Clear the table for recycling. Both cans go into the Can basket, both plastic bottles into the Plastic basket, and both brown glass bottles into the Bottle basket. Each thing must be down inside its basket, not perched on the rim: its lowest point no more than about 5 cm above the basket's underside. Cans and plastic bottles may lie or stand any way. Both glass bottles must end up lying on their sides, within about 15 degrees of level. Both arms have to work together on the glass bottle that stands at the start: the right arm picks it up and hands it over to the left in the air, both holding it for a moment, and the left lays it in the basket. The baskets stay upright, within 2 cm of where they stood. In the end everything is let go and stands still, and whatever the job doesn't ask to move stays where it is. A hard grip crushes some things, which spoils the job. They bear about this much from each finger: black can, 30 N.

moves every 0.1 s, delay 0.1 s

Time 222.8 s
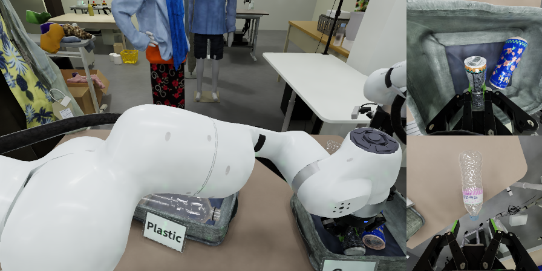C535 R660632415500600499557500582082e612523313 L598638338528595512596473498026e466555298

hold
hold
hold
hold
hold
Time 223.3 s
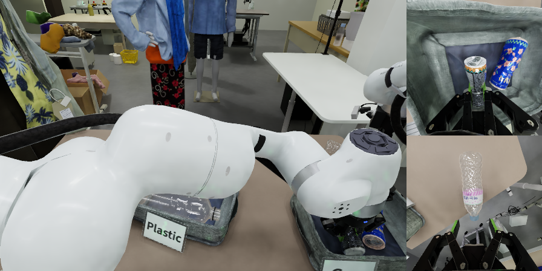C535 R660632415500600500557501582082e612523313 L598638338528595513596472498026e466555298

L500500500500500501533
L500499500500500501533
R500508500 L497488499501501500529
R500515500500498500500 L494479498501501500520
R500520502 L488471501501503501511
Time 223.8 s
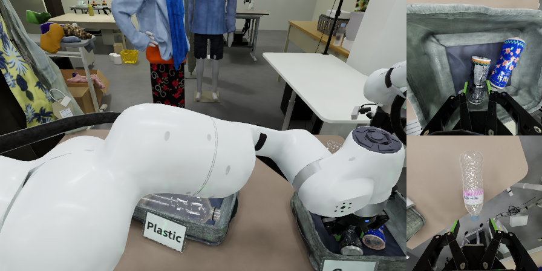C535 R660633415499600499556501583082e612524314 L597635338527595514596473497051e465553297

R500519502 L486470504501504502500
R500514502 L484476511501505501500
R501511501 L483480515502505501500
R501507502501500500460 L481486520502505501523
R500504501501500500460 L480490522501505501523
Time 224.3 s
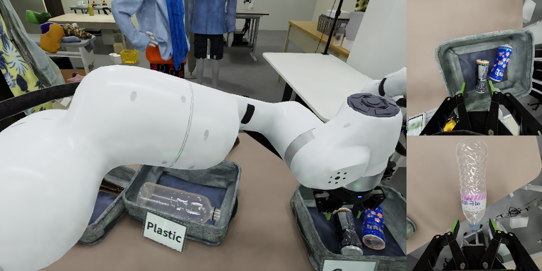C535 R660641415500600499555501583081e612526316 L590621344527595516596475489060e459544298

R500502501500500500460 L479496523501505502520
R499501501500500500460 L479498524501505501511
R500501501500500500460 L480500523502505501500
R500501501500500499460 L480501523502505501500
R500501501500500499460 L479502523502504501500
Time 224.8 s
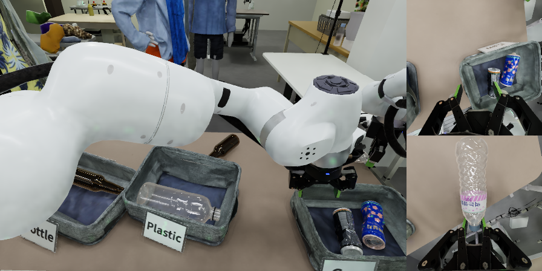C535 R659642415500600500555500583036e612526316 L579619357525595517595478479082e452539302

R501501501500500499469 L480502523501505501500
R500489500500500500470 L479502523501505501500
R500476500500500500471 L480502524501505501500
R496463498501499500471 L483502520502504501500
R493461496 L486502516501504501500
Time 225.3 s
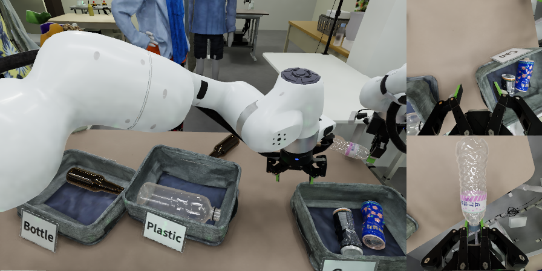C535 R659636415500600501555500583030e612524314 L568620371525595519594482471082e447537305

R491466495501498499490 L488501514501503501500
R487470494 L486501516501503501500
R483470493501499499490 L484502517501504501500
R484474493 L486502515501504501500
R486480494501499499490 L485502518501504501500
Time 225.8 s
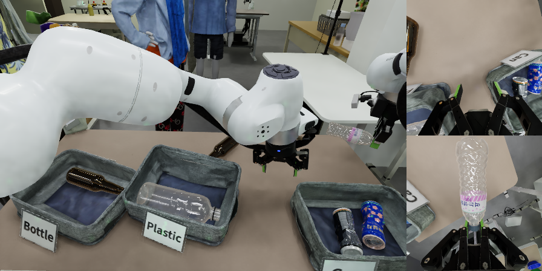C535 R653618414501600503553497585030e611517305 L560621380524595521592485465082e444536308

R488486494 L483501521501504501500
R492493496 L479502525502504501500
R497497497 L479503525502505501500
R502501498 L481503523502505501500
L481502524501505501500
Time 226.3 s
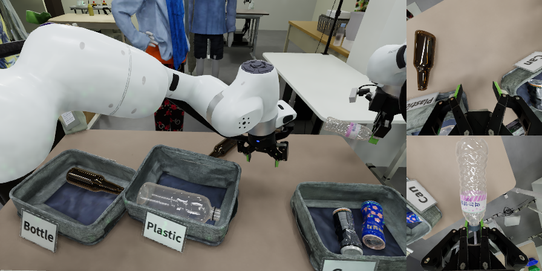C535 R649614412501600503552497585030e610515300 L550623392523595522590488458082e440536311

L480502525501505501500
L481503525501505501500
L483503524502505501500
L483503524502505501500
L481503525502505502500
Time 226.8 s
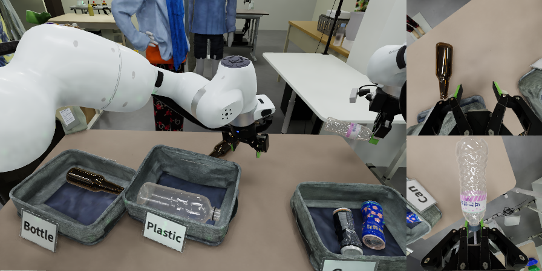C535 R649614412501600503552497585030e610515300 L539624405522594524586492450082e436537315

L481502526502505502500
L482503526501504502500
L482504525501504501500
L484504522501504501500
L487503518501504501500
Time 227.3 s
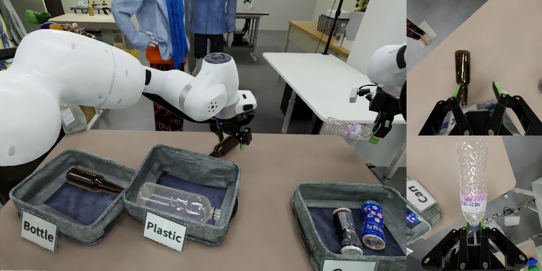C535 R649614412501600503552496585030e610515300 L529626419521594526582497443082e433540319

L492503513501503501500
L493504512501503501500
L494504510
L495503510
L497503507500501500500
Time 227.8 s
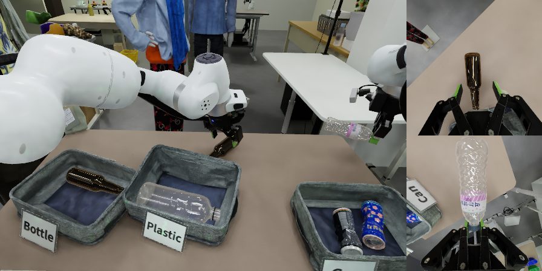C535 R649614412501600503552496585030e610514300 L524627425521594527580500440082e432542322

L498503506
L499504505500502500500
L499505505
L501506503
L502507503
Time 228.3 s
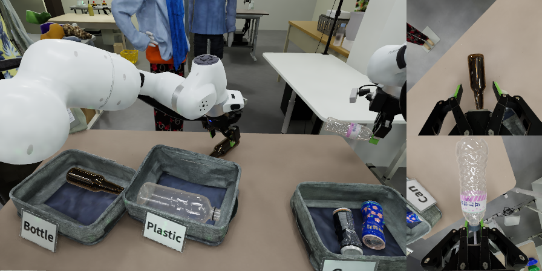C535 R649614412501600503552496585030e610514300 L523629428521594527579500438082e432544324

L502504502
hold
hold
hold
hold
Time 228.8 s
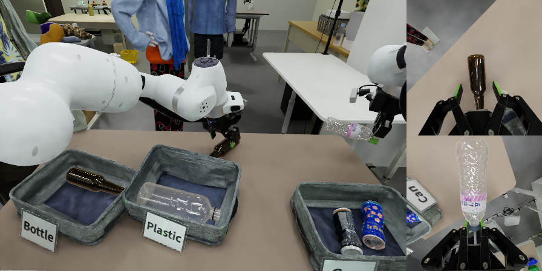C535 R649614412501600503552496585030e610514300 L523631429521594527578500438082e432546325

hold
L502508501
L504516503500501501500
L506521505
L506518507
L503512505
L502509504
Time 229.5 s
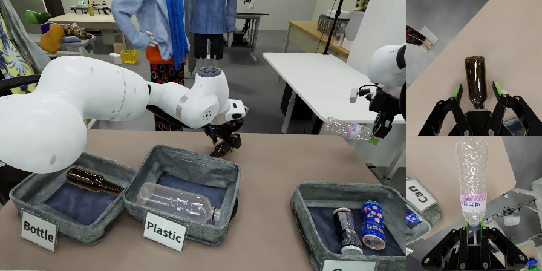C535 R649614412501600503552496585030e610514300 L525639430521594526578500437082e435551327

L502505502500501499460
L502503502500501499460
L500501501500500499460
L500500500500500500460
L501500500500500500460
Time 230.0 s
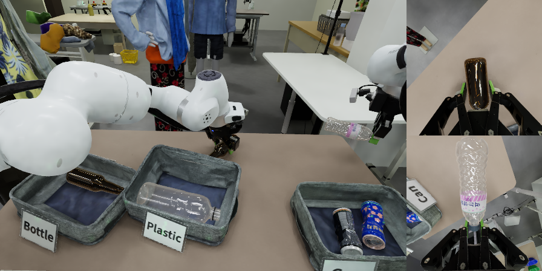C535 R649614412501600503552496585030e610514300 L525641431521594526577500437057e435553327

L501501500500500500460
L500490500500500500460
L500479500500500500460
L496461496500504501490
L492453493499508501490
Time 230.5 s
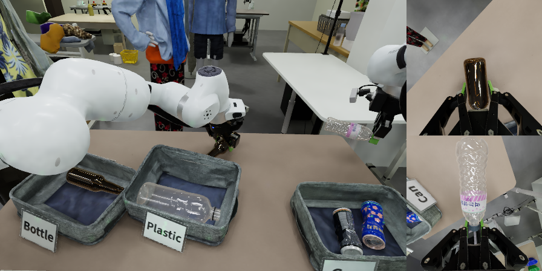C535 R649614412501600503552496585030e610514300 L525636431521594527577501436055e434551326

L483453488498509501490
L478458486498509501490
L475463481498510501490
L475463479499510501490
L473467480499509501490
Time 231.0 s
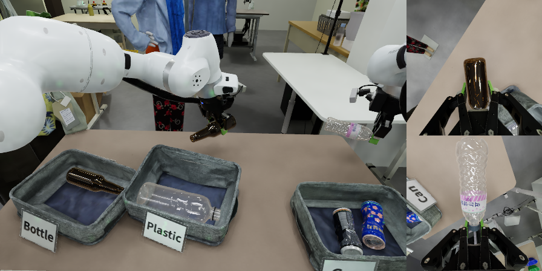C535 R649614412501600503552496585030e610514300 L516613425523595521565501424055e426537320

L474470481499509500490
L482479485499507500490
L487486490499504500490
L496495494
L499498497
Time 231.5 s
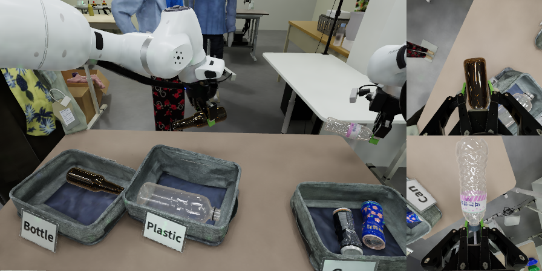C535 R649614412501600503552496585030e610514300 L506601418524596517555501417055e419526313

hold
hold
hold
hold
hold
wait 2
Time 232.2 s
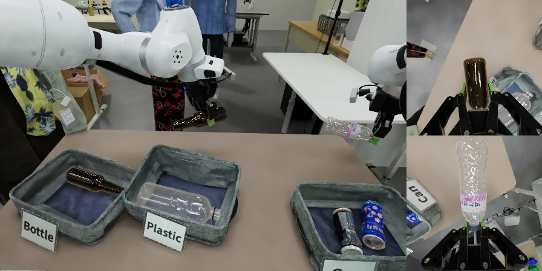C535 R649614412501600503552496585030e610514299 L506601418524596517555501417055e418525312

hold
R492492498501499500490 L493492495500503500490
R484484495 L486485490500505500490
R474481491502498500490 L476482485500506501490
R472484490 L474486482499507501490
R470491490502499499490 L474494480499508500490
R470493491502498499490 L473497481499508500490
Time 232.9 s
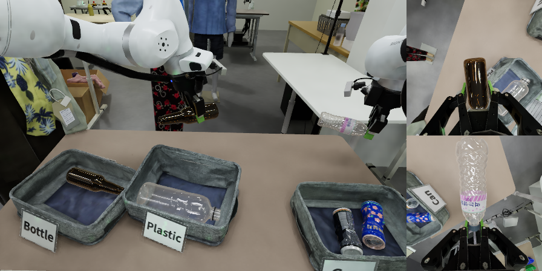C535 R638606408501600506550495587030e609511292 L497594411525596514546501411055e414519304

R469496490 L472501481500507500490
R469497490501499499490 L473503481500507500490
R469498491502499499490 L473505481500507500490
R468499491502499499490 L473506481499507500490
R469501490502499499490 L474506481499508499490
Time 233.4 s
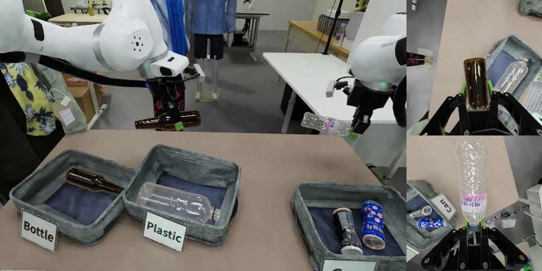C535 R621604403502600508547492588030e608508282 L482595401526596510533501406055e409512292

R469501491502498499490 L473508481500508499490
R468502491 L472507482500507500490
R469501490502499499490 L473507482500507500490
R469501490 L475507481500507499490
R467501490502499499490 L473507481500507499490
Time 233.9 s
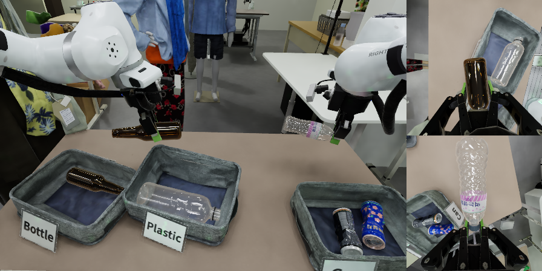C535 R605604398503599511544489589030e607506276 L468599392527596505519500402055e408509280

R469501491502498499490 L473507481500508499490
R469501491 L474506482499508499490
R469502490502499499490 L473507482499507499490
R469501491 L473507482500507499490
R468501491502499499490 L474507481500507499490
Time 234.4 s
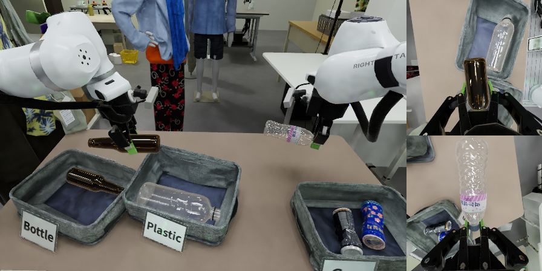C535 R588605392504599513541486590030e606505271 L454604382529596501506499400055e408507271

R468501491502498499490 L474507481500507499490
R468501490 L473506482500508499490
R469501490502499500490 L474506482500508499490
R469500491 L474507481500507499490
R469501491502499499490 L474508482500507499490
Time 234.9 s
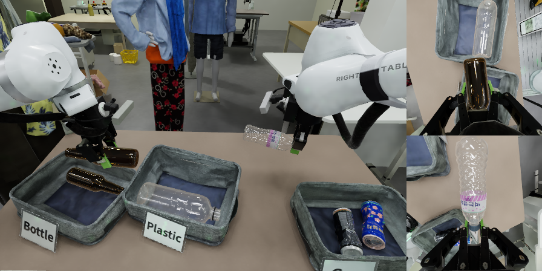C535 R571605387505599516539483591030e605505269 L440608372530595497492499400055e407506262

R469501491502498499490 L474510482500507499490
R468501491 L475511483499508498490
R468501491501499499490 L477516484499508498490
R468501491501499499490 L479519485500507499490
R468502492502499499490 L483524488501507499490
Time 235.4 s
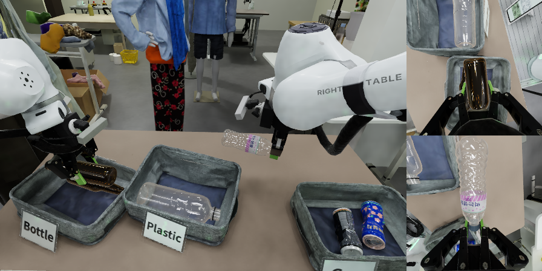C535 R554606381505598519535481591030e603505268 L427615363531595492478499402055e406506259

R469501492502499499490 L485526490500507499490
R468502492502499499490 L489530494500507498490
R467502492501498499490 L494532498500507498490
R468504493 L499530500500504499490
R469506493501499499490 L501526501
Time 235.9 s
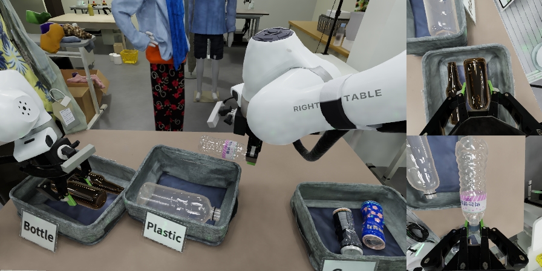C535 R537607376506597522532478592030e599506270 L420630359532594488466500406055e404506264

R470511493 L501519502
R471516492502499499490 L501515501
R475522495502498499490 L501506502500500500514
R478526496 L501501501500500500507
R485530498502499500490 L499493502500500500507
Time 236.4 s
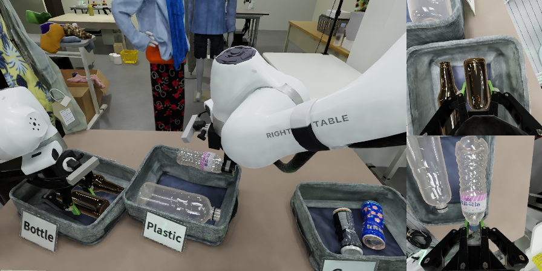C535 R523614372507597524529475592030e594507275 L420638359532594488466500406058e403506270

R489531499 L497487502
R494533499502499499490 L494482502
R495534500 L493480502
R497531502 L492475502
R498529502 L493469502
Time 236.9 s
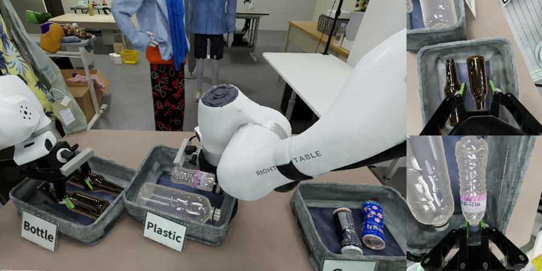C535 R519631371508596526527473592030e589510283 L418631360532594489466500406062e403506266

R500520502 L494470501
R499516501 L496476501
R499507501500500501514 L497483501
R499502501500500501513 L498485500
R499493499500500500513 L498487499
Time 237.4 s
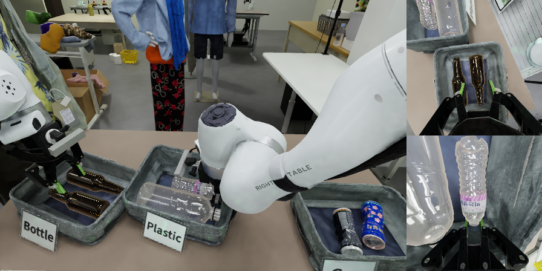C535 R519639371508596526527473592033e586511287 L416618361532594489466500406062e403506260

R499488497500500500505 L499489499
R498482494 L499491500
R498481494 L499492500
R498475493 L499492500
R498470493 L499492500
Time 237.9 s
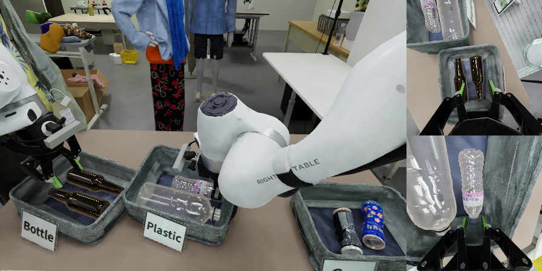C535 R518631369508596527527472592042e588510283 L416613361532594489466500406062e403506257

R498471494 L499492500
R499477496 L499493500
R499484498 L499496499
R499485498
R498487498
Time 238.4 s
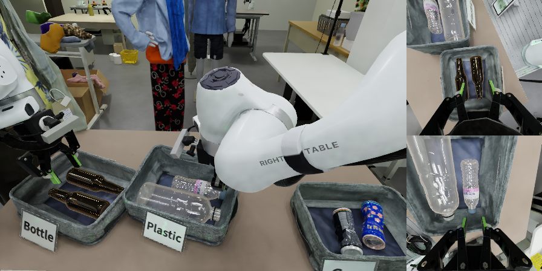C535 R518619367508596527527472592042e592507276 L416610361532594489466500406062e404506256

R499489499
R499492500
R499493499
R499493499
R499493499
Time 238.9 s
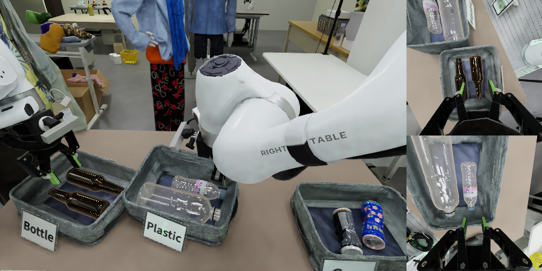C535 R518614367508596527527472592042e593507274 L416610361532594488466500406062e403506256

R500493500
R499493500
R499496499
hold
hold
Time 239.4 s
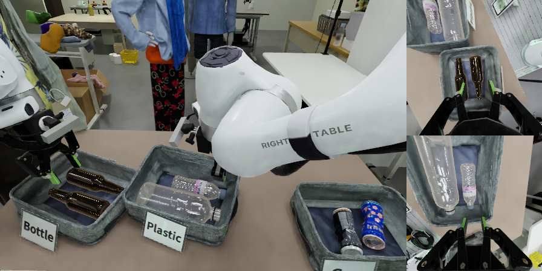C535 R518611367508596527527472592042e594507273 L416610361532594488466500406062e403506256

hold
hold
hold
hold
hold
